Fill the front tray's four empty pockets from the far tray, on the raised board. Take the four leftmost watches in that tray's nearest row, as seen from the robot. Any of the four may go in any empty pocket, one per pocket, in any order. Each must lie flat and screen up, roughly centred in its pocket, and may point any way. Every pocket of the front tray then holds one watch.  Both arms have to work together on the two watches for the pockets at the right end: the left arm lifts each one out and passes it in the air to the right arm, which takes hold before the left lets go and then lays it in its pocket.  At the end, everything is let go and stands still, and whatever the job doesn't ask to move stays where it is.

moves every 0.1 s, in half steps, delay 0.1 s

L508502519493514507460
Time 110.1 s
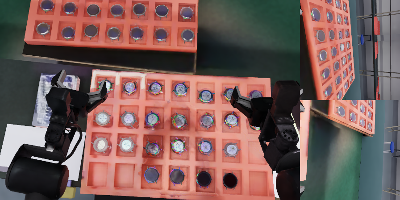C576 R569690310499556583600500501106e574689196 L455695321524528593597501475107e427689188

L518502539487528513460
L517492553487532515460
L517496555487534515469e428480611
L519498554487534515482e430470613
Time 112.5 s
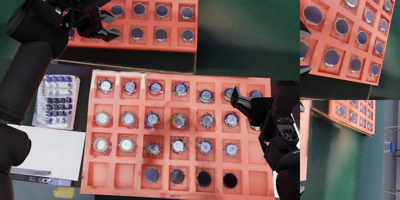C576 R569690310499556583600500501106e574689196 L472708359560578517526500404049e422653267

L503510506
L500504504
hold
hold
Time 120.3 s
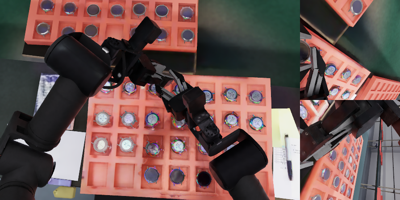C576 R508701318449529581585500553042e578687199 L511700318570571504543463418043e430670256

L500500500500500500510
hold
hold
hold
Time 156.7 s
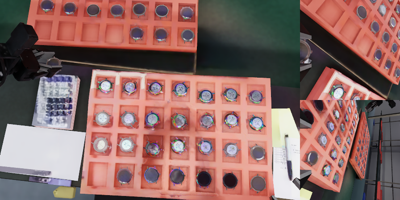C576 R583698244448529580584500554069e602631136 L431703328553579531551500414042e377641233

L530496433500508500490e479476464
L532498431500506500490
L530498433500506500490
L532498431498508500490
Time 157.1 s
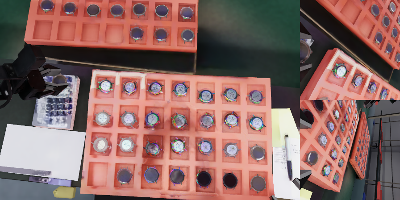C576 R583698244448529580584500554069e602631136 L437702315554579530548500412042e373634226

L530498431500508500490
L530498431500506500490
L530502429498506500490
L532504429498508500490
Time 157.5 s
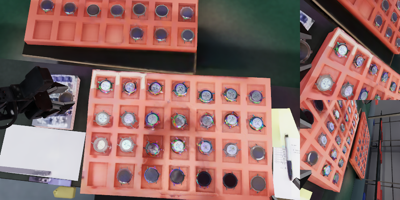C576 R583698244448529580584500554069e602631136 L442702302555579528544501410042e370624222

L532504429498506500490
L531504427498506498490
L531504427500508498490
L529506427498506500490
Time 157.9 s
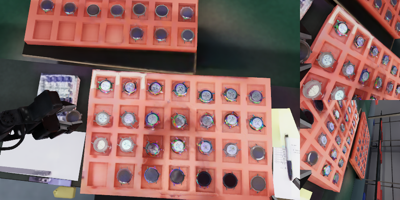C576 R583698244448529580584500554069e602631136 L448703288556579526541501409042e369615220

L532504429498506500490
L534504429498506498490
L532506429500506500490
L532508429500506500490
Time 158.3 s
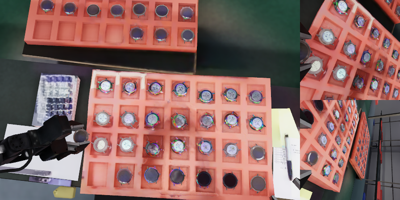C576 R583698244448529580584500554069e602631136 L454704275557579524538501407042e369609219

L532506429
L520504456
L518504460
L518506460
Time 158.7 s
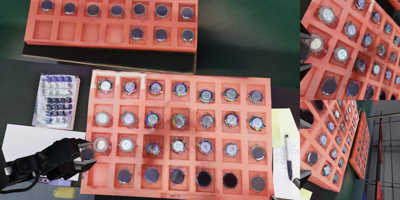C576 R583698244448529580584500554069e602631136 L458705264557579523536501407042e369607219

L522506454
L514504473
L512504479
L510506479
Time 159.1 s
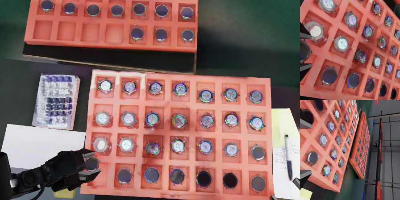C576 R583698244448529580584500554069e602631136 L461707258557579523536501407042e369608219

L512506477
L510506481
L510504483
L508504483
